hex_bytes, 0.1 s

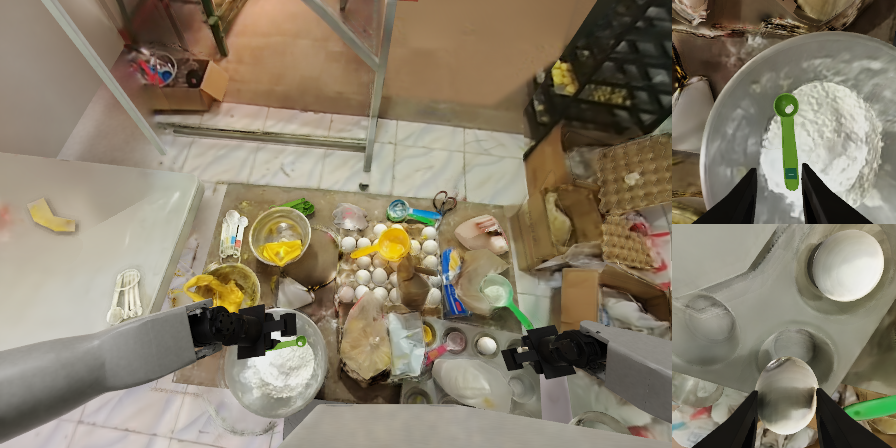R 464 861 64, 0 100 0, -17 0 98, 35. L -144 797 102, 40 91 4, 10 0 -99, 28. Base. Head 0 64. Camera 952, 0 90 43, 100 0 0

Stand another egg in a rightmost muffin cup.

7D281D8427FB7F9801A74800800800800800800AFC800800800800800
